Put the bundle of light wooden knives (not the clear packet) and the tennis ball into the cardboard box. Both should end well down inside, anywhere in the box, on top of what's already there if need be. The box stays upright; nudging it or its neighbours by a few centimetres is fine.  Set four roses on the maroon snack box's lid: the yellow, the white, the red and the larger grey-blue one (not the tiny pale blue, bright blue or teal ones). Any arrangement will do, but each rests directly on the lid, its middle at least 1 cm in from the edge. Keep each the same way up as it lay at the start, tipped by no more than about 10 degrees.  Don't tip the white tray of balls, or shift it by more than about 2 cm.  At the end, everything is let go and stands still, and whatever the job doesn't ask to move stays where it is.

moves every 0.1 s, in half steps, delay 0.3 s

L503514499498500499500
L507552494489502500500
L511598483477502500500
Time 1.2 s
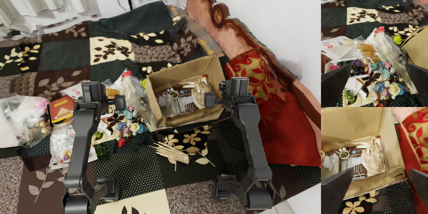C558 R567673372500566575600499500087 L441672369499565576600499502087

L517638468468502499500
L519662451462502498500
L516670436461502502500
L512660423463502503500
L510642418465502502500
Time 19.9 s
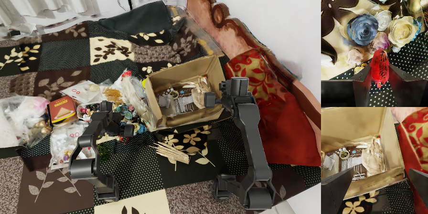C558 R567673372500566575600499500087 L449733350525596510596477486020

L506506483487502499500
L506506485487502499500
L505506487487500499500
L504504489489500500500
L504504489491500501500
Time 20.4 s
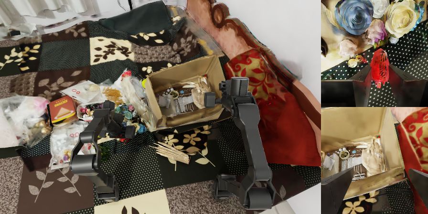C558 R567673372500566575600499500087 L451734347525597500596475487020

L504504491494502500500
L504504491494502500500
L503506493494502500500
L503504493494500500500
L503504493496500500500
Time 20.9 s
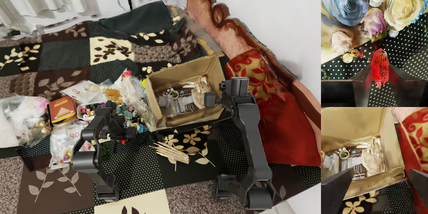C558 R567673372500566575600499500087 L451735344525597493596474488020

L503504493494500500500
L504504491494500500500
L504504491493502502500
L504504491493502502500
L503504493494500500500
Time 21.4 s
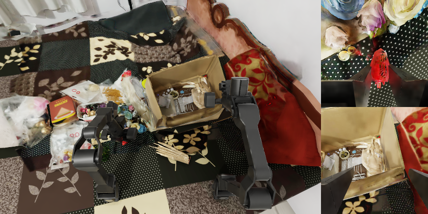C558 R567673372500566575600499500087 L452736343525596489596474489020

L502504494496500500500
L501502496
hold
hold
hold
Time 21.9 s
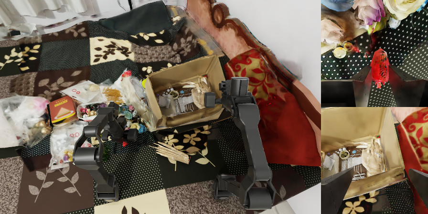C558 R567673372500566575600499500087 L453737341524596484596474489020

L500504500
L500508500
L500510500
L501506498
L501506498
L500508500
L500510500
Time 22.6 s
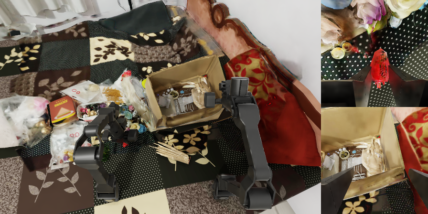C558 R567673372500566575600499500087 L453738340524596484596474489020

L500508500
L500506500
L500508500
L501510498
L501508498
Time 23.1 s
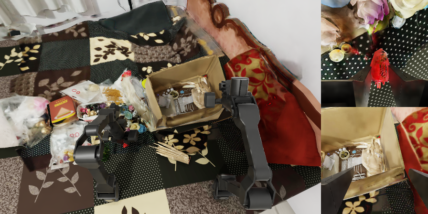C558 R567673372500566575600499500087 L453740340524596484596474489020

L500506500
L500508500
L500500500
L500500500
L499500502
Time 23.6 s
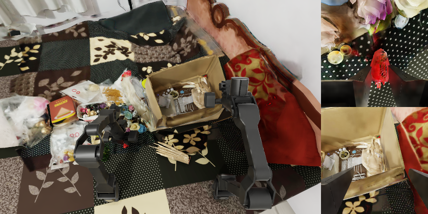C558 R567673372500566575600499500087 L453741340524596484596474489020

hold
L500498500502500501514
L500496500502500501512
L489494502500500500517
L477494504499500502508
L475492503500500500515
L476492501500500500511
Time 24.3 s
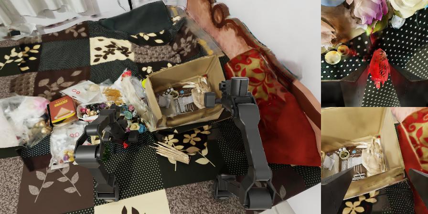C558 R567673372500566575600499500087 L453740341524596484596474490035

L485496501500500500505
L496488500506500502500
L501478503513500505500
L502476501525498508500
L502476501532496510500
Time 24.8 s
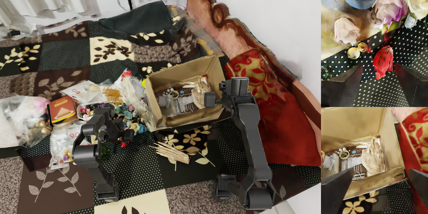C558 R567673372500566575600499500087 L448738341524596485596474489049

L503480499534494511500
L504480500536494512500
L505482498536496512500
L504482500536496512500
L505484498536496512500
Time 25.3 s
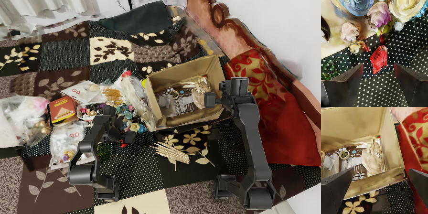C558 R567673372500566575600499500087 L449733341516598511598486487049

L508486497536494512500
L505492498521496506500
L501498498506498502500
hold
hold
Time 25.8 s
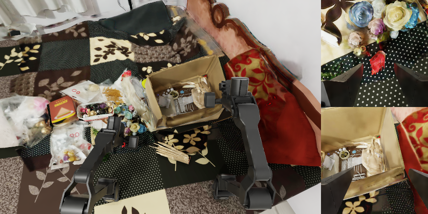C558 R567673372500566575600499500087 L450730341504592539599500488049

hold
hold
L501504503500504500500
L501506503500508500500
L500510500500508500500
L500510500500508500500
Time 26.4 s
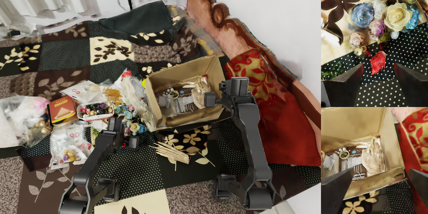C558 R567673372500566575600499500087 L450730341505592538599500488049

L500512500500508500500
L501510503500508500500
L502510501500508500500
L499508502500508500500
L500508500500508500500
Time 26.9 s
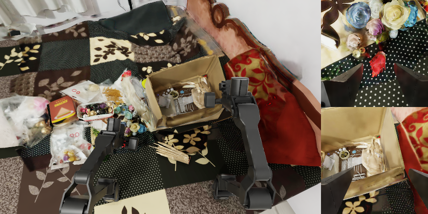C558 R567673372500566575600499500087 L450732341508592538598500481049

L501510498500508500500
L503510499500510500500
L500510500500510500500
L500510500500510500500
L502510501500508500500
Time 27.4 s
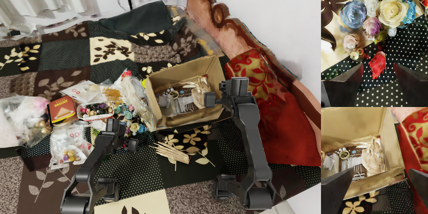C558 R567673372500566575600499500087 L450734341511592538596499474049

L502510501500508500500
L500508500
L501508498
L501510498
L500508500
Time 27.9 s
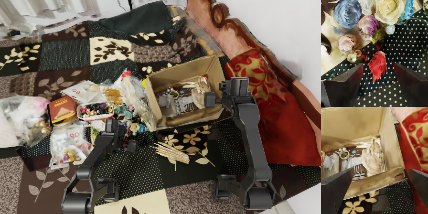C558 R567673372500566575600499500087 L450736342514592537594499467049

L500508500
L500510500
L501510498
L500506500
L500508500
